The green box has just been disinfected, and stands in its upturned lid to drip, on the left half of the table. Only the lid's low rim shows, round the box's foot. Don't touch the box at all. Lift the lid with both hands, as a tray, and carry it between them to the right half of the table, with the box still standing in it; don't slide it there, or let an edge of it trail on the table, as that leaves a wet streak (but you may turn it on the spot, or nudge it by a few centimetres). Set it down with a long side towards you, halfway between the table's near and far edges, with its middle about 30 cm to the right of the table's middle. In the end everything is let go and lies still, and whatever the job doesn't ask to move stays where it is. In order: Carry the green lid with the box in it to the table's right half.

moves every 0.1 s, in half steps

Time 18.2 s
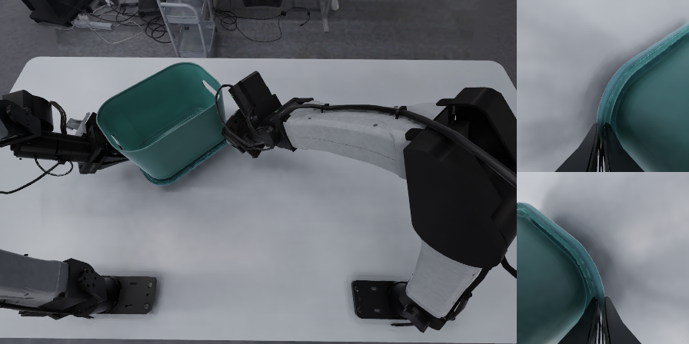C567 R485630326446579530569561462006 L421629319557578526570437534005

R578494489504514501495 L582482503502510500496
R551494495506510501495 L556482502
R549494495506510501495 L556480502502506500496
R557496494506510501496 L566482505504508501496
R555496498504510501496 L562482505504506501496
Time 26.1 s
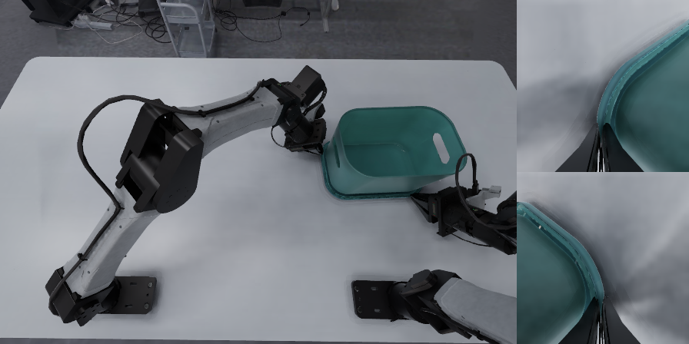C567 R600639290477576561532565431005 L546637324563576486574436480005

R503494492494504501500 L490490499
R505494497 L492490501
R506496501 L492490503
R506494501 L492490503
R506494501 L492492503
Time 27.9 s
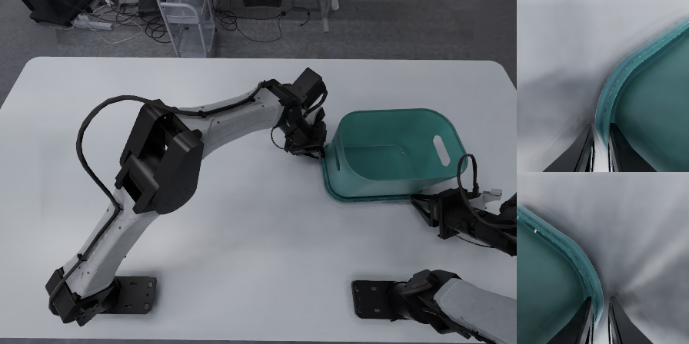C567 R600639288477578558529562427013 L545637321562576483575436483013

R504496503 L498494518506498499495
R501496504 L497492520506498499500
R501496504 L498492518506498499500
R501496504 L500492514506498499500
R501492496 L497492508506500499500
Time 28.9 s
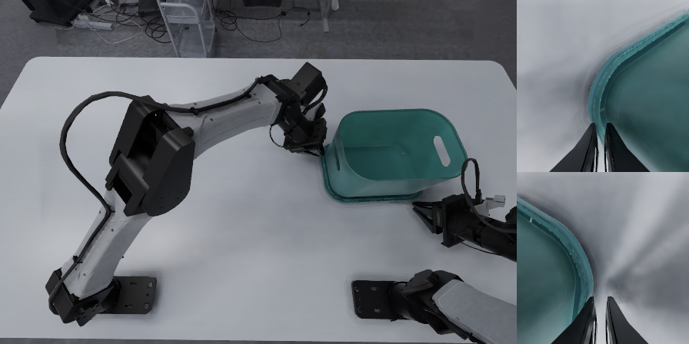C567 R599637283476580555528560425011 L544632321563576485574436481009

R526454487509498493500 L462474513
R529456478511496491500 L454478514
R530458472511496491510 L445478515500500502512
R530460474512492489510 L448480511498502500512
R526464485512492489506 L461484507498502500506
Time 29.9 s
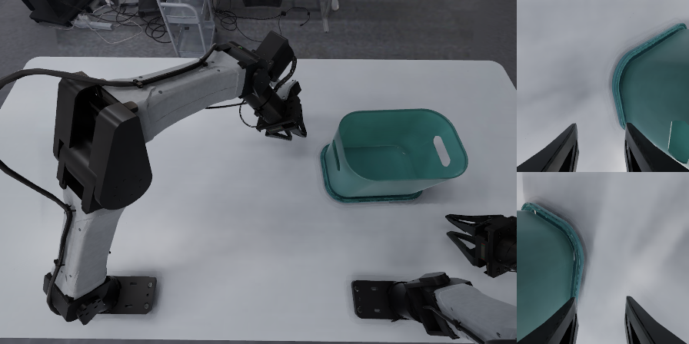C567 R606626269477579557529561427040 L527621327562578487575437482039

R507488505507496495500 L499504490496506497500
R507488507506498497500 L501504490496504497500
R509488507506500497500 L501504490496504497500
R507490505 L499506492
R506494503 L499504494
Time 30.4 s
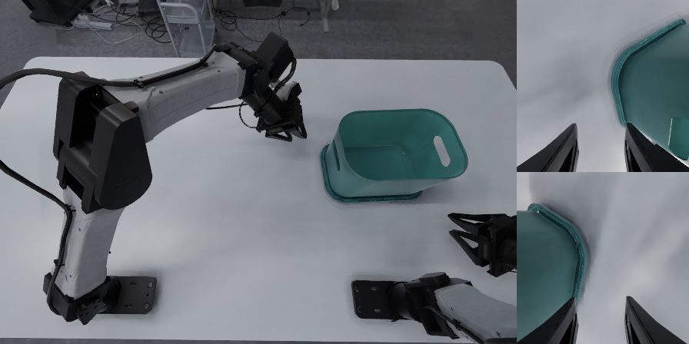C567 R607625270478578559531563429040 L528621326562577486575436481039

R502496502 L501502496
L500502498
hold
hold
hold
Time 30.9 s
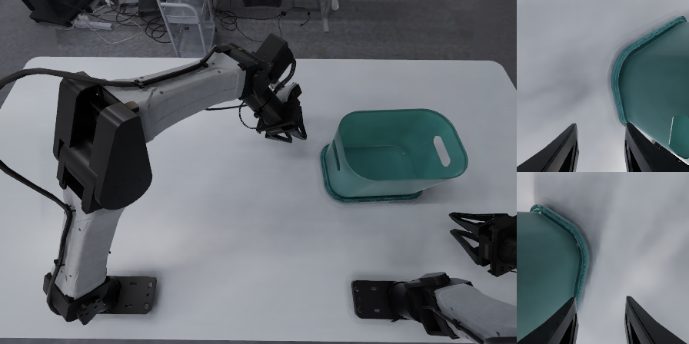C567 R607624270478577560531563429040 L528622326562577485574436481039

hold
hold
hold
hold
hold
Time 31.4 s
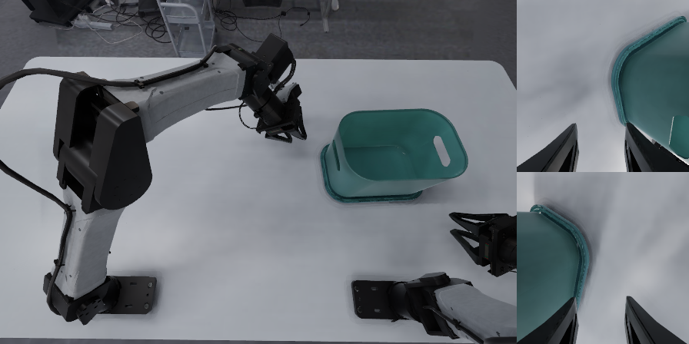C567 R607624270478577560531563429040 L528622326562577485574436481039

hold
hold
hold
hold
hold
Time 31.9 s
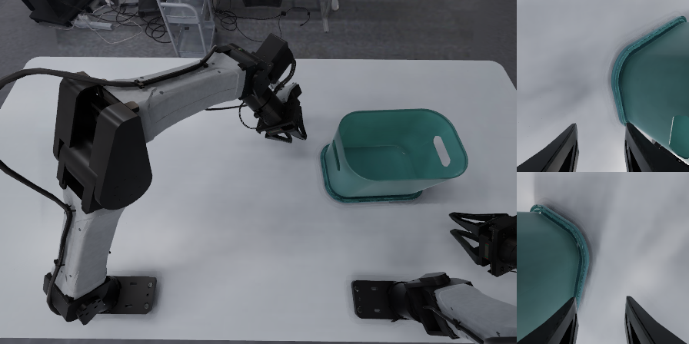C567 R607624270478577560531563429040 L528622326562577485574436481039

done
